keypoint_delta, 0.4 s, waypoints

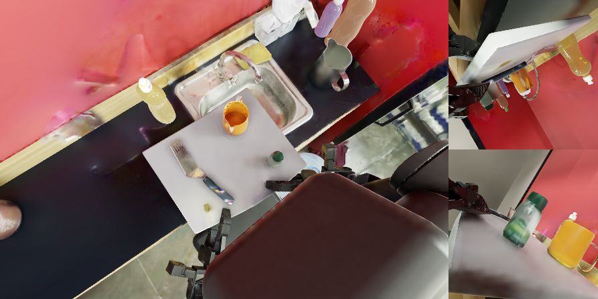R 141 842 84, -100 0 1, 0 86 52, 41. L -6 839 -9, 23 -2 97, 49 -86 -13, 39. Camera 885, 0 98 22, 100 0 0

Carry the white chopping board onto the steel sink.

R603502572500535522500466480 L605503571480535505518468494
